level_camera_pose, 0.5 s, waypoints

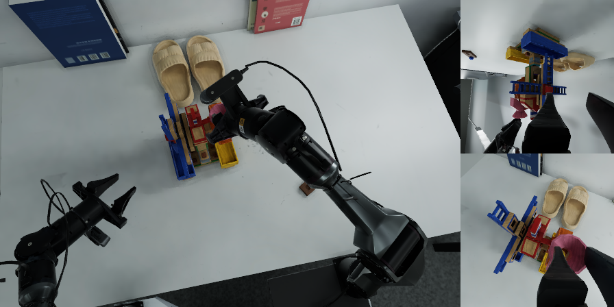R -12 630 284, -40 76 51, 78 0 62, 33. L -250 739 145, 51 50 70, -81 -1 59, 47. Camera 930, 0 96 29, 100 0 0
R497658321460576551578500562033 L437685286551550570419499559047

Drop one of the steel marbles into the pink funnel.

R497657321460577550578499563034 L437685286551550570419500559047
